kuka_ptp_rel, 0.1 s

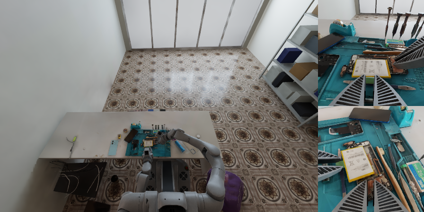R joints -20 -28 -78 -91 51 -53 21, 545 119 29, 18 55 -82, 95 -30 0, 12. L joints 114 3 10 -145 -11 58 24, 478 192 32, 82 7 -57, 8 -100 -1, 18. Camera -52 34 1289, 66 3 -75, 1 -100 -3

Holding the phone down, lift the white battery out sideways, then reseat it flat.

R: PTP_REL {A1 0.02, A2 0.03, A3 -0.01, A4 0.06, A5 -0.02, A6 0.02, A7 0.03}
R: GRIP(12.9)
L: PTP_REL {A1 -0.48, A2 -0.09, A3 -0.02, A4 0.41, A5 -0.01, A6 0.10, A7 0.00}
L: GRIP(11.3)
